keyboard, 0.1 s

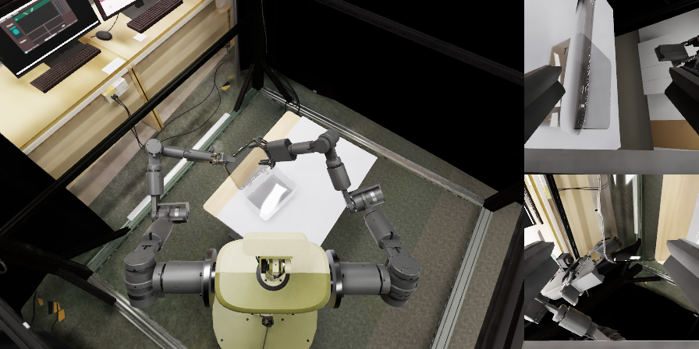R -19 1085 655, -72 64 27, 48 74 -48, 78. L -120 1143 649, 94 35 2, 34 -89 -32, 78. Camera 1387, 1 89 46, 100 -1 0

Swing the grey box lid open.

R> d3 s2 L> a3 f3 w3 l1
